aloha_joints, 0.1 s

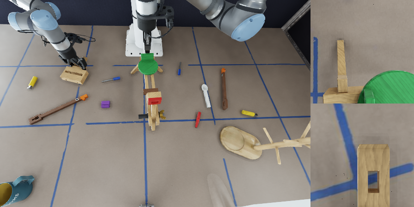R joints 20 -102 117 -62 104 -87, 250 -402 36, 1 0 -100, 30 95 0, 67. L joints -23 -142 -112 -59 -105 196, 314 19 246, 0 1 -100, 100 0 0, 22. Camera 807 5 703, -41 7 -91, 6 100 5
[-0.397, -2.485, -1.960, -1.024, -1.825, 3.425, 0.25, 0.353, -1.775, 2.038, -1.085, 1.812, -1.517, 0.76]

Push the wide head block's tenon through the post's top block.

[-0.397, -2.485, -1.960, -1.024, -1.825, 3.425, 0.25, 0.365, -1.790, 2.077, -1.111, 1.820, -1.526, 0.31]
